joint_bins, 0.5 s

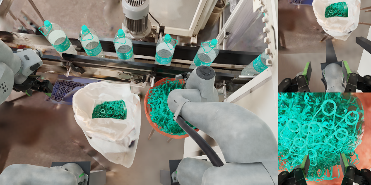R joints -15 -15 19 -163 7 146 -17, 350 -295 111, -3 -2 -100, 26 -97 1, 68. L joints -10 -43 12 -144 8 100 1, 327 339 364, 0 0 -100, -5 -100 0, 69. Camera 50 -33 1084, 35 -2 -94, -2 -100 1

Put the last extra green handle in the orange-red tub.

119 42 88 134 103 36 102 198 128 128 128 128 128 128 128 198
